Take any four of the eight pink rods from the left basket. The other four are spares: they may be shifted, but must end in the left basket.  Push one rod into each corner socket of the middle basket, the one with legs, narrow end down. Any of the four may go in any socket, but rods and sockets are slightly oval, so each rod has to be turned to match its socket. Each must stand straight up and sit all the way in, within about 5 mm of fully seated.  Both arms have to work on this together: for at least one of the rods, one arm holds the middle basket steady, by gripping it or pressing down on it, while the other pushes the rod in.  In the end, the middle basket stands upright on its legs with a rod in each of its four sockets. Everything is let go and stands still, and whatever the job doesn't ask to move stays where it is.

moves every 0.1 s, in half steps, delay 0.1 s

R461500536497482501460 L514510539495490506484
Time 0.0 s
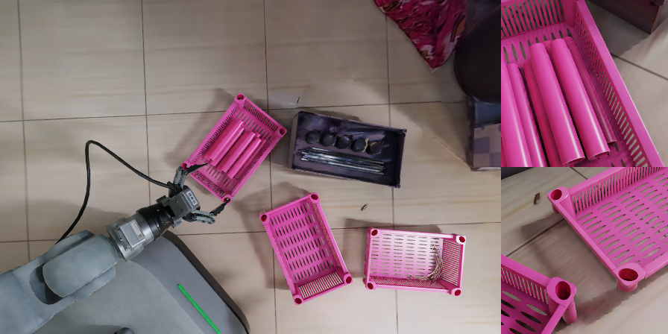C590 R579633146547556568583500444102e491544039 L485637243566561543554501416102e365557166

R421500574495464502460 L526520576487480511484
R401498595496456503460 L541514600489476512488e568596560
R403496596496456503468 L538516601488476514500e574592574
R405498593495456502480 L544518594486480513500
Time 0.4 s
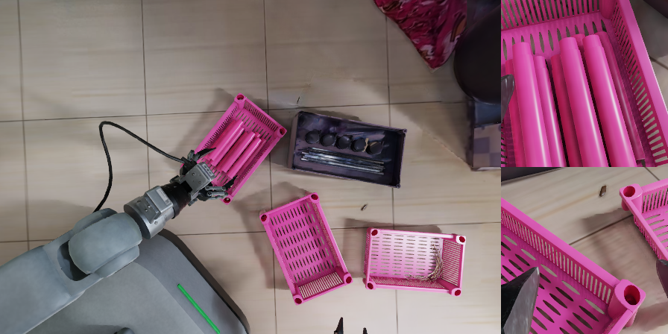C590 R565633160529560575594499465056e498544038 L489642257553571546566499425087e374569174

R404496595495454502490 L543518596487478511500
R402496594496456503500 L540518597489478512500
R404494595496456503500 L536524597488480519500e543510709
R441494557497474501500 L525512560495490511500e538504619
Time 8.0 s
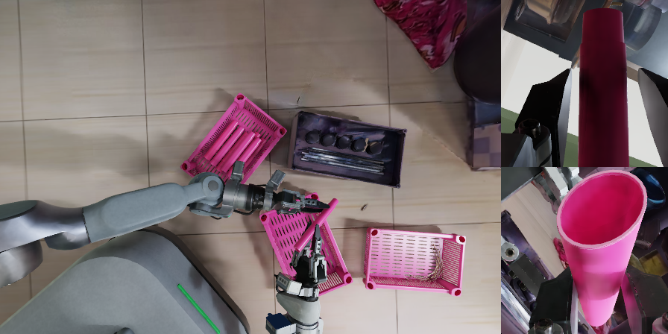C590 R540629218509500600548412496022e509579070 L549634227599495489500411546034e401585217

R493502447494498508490 L421520509515504514500
R493500431488496514490 L403526513529506526500
R522498419481492524490 L414534541547508540500
R550494416475490535490e579418430 L434542563558510548500
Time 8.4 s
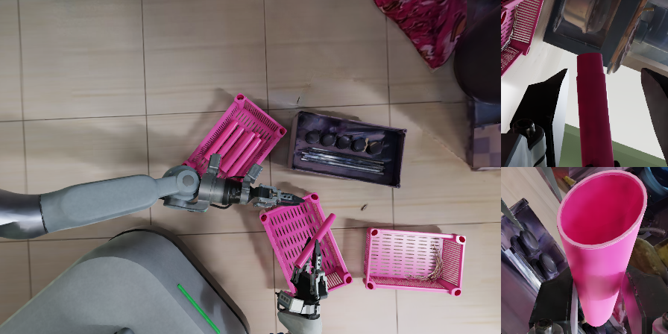C590 R541631207508508599555417503022e512572062 L533640231598512486516406531036e389577226

R579488417469488538490e612402441 L450526575560512549500
R581486422465484543490 L454520573559512551500
R584484424464484544490 L454510571562512550500
R588486421464484544490 L455506569560512549500
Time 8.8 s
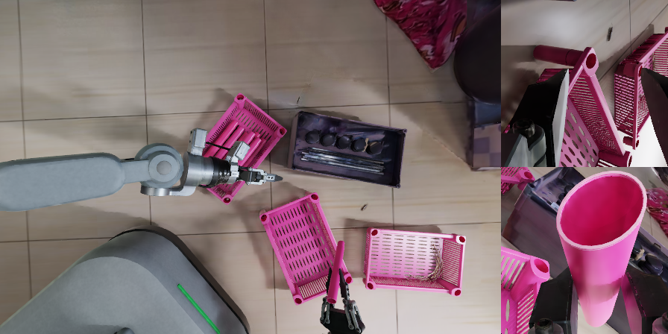C590 R556631189493532594578443525022e531554052 L520649247584554494553416488036e379564237

R585500413464484544490 L452512563560512549500e501480525
R590510409463486542490 L450514562560512549500e512498515
R580530415466490534490 L447524563558510550500
R574538426472494528490 L446530565558510548500
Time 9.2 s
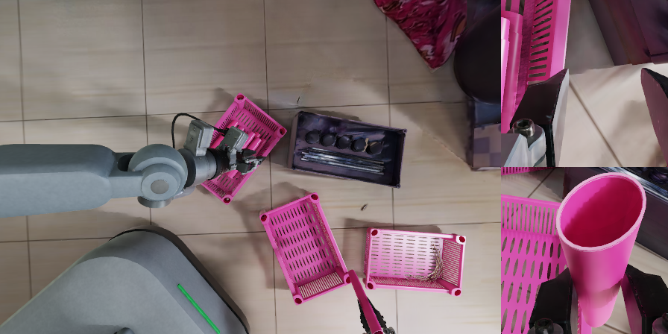C590 R573630172469549582587480545022e548542054 L508654262558579519576456452036e380560243

R549554449479496523490e512554547 L456544547547508540500
R532560469486498518490e508560549 L466556532535506532500
R513550489493500510490 L477554519522504523500
R509538496 L486546509511502513500
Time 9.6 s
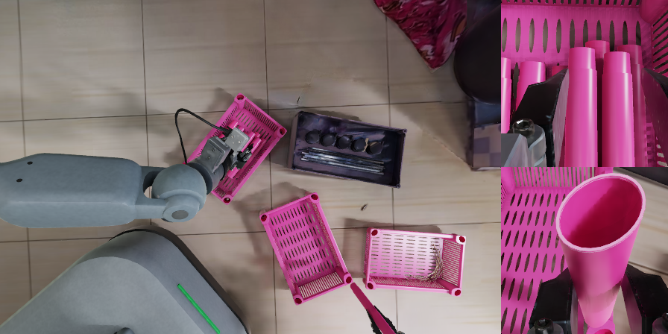C590 R581640163459554574587499550022e552550062 L499663271538582543580495440036e387565243

R500520500 L495524506506500505500e510518485
R496510500 L495510504e501510489
R496502498 L498502504
R494502499 L497502505
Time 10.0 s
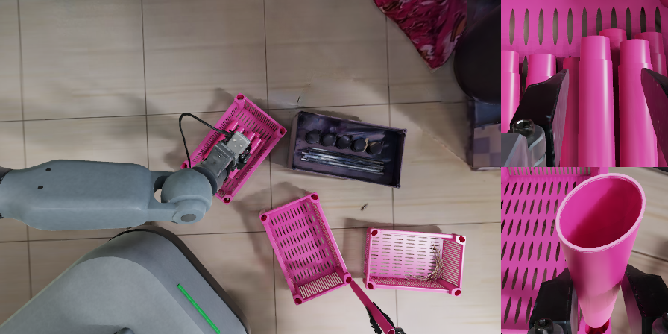C590 R582643162459554573587500549022e552552065 L499667272535582545579500439036e389568241

R494502499 L498502504
R494502499
R494502499
R496502500
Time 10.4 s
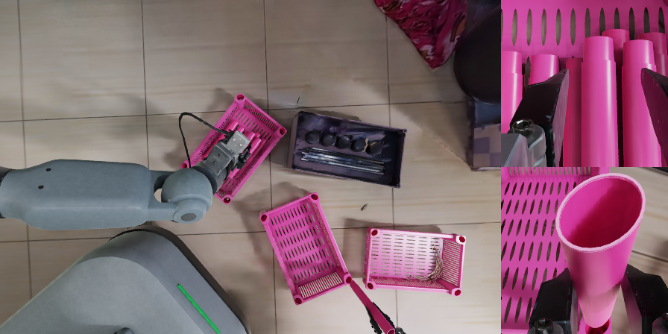C590 R582643162459554573587500549022e552552065 L498667272534582546579500439036e389569241

hold
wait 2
R501510498 L501534507500500500496
R505520496500504500490 L503566515
R505514496 L496564512
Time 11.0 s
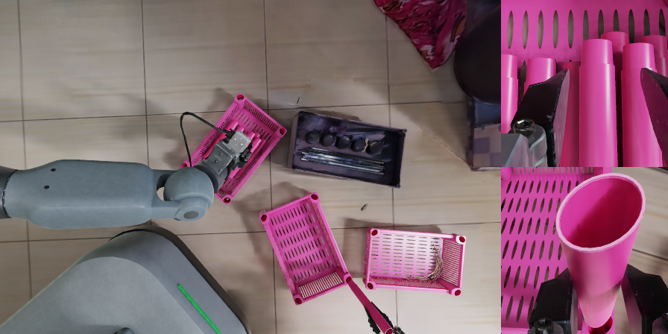C590 R582645162459554573587500549022e552553065 L499671273535582546579500439035e390570240

R504506497 L495542506
L499526502
L501520498
L500514500
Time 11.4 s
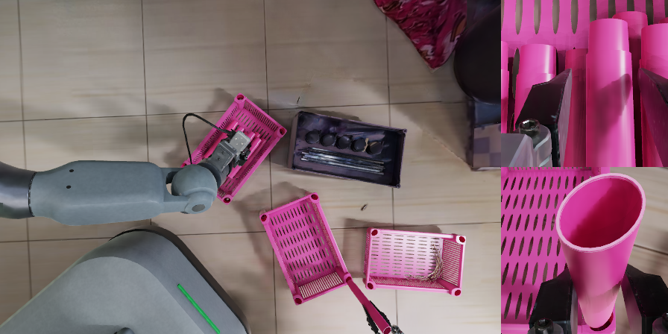C590 R582646162459554574588500548022e551553065 L499679274534582546580500440033e393573239

L501510498
L501504498
hold
hold
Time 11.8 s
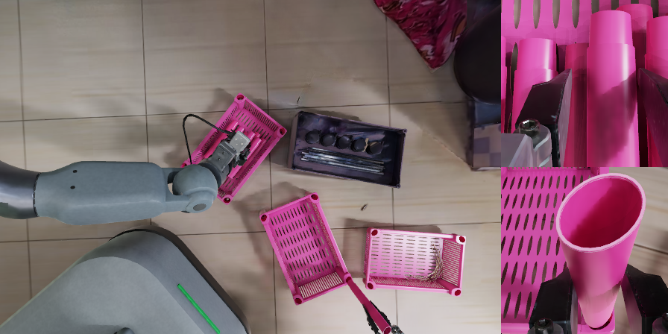C590 R582646162460554574588500548022e551554065 L499681274534582546580501440033e394573238

hold
R502504501
R502508501
R501510503
R499510502496500498490
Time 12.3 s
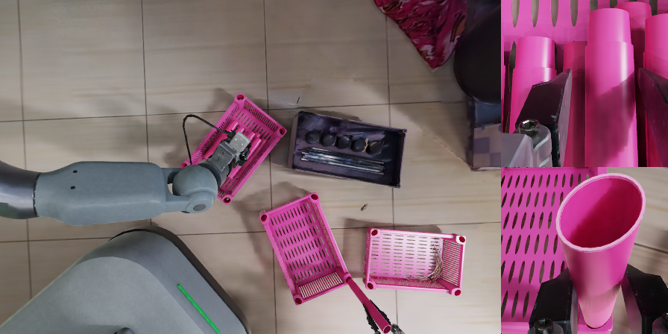C590 R582647162460554574588500548022e551554065 L499681274534582546580501440033e394573238

R494510508489500495490
R491510513480502490490
R486510506487500495490
R484508496496498500490
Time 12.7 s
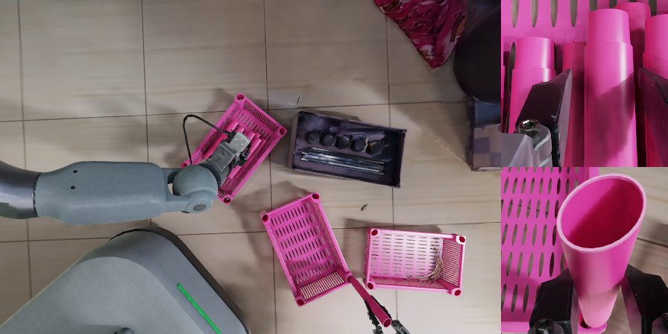C590 R583648165464561571589499546022e552552064 L499681274534582546580501439033e394573238

R490510493
R490510493
R490508493
R490508493
R490508493
R492508494
R492508494
R492508494
R492508494
R492508494
R492508494
R496496495
R500484500500500500490
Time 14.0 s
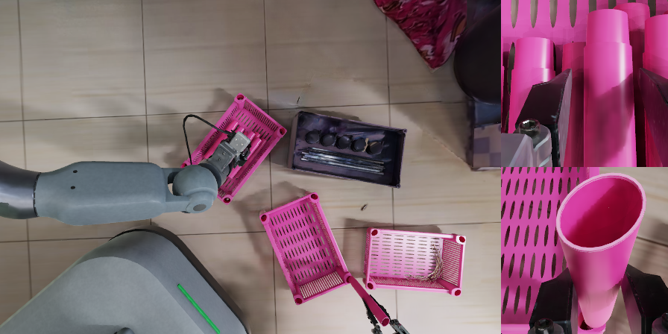C590 R582648165464562570589499546022e552552064 L499681274534582546580500439033e394573238

R502478492511498505490
R505474487519498512490
R510496485510500507490
R512506495
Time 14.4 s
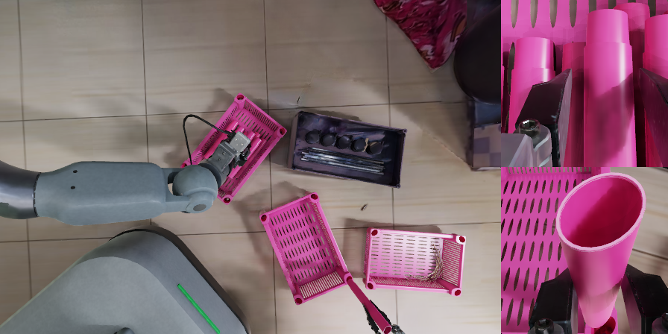C590 R581645163460555573588500548022e551553064 L499681274534582546580500439033e394573238

R507500504
R503498504
R504496502
R501496503
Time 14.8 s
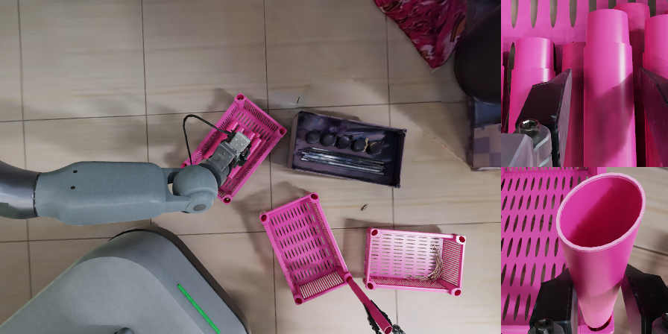C590 R582646162460554574588500547022e551553065 L499681274534582546580500439033e394573238

R501496503
R503496504
R503496504
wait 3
R498504499
R498510499
